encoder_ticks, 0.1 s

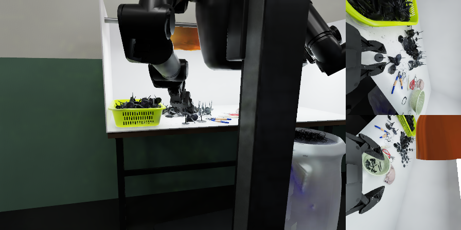R joints 31 -7 -60 -139 -1 43 78, 269 -444 225, 76 31 -57, 38 -93 0, 92. L joints 54 28 -11 -138 2 22 -4, 225 107 53, 67 -45 -59, -56 -83 0, 31. Camera -742 484 245, 93 -30 -19, -31 -95 0
2399,1968,1366,465,2031,2535,2941,92,2667,2365,1922,480,2067,2294,1998,31

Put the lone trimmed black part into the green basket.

2399,1968,1366,465,2031,2535,2941,92,2659,2363,1917,483,2066,2297,1998,0
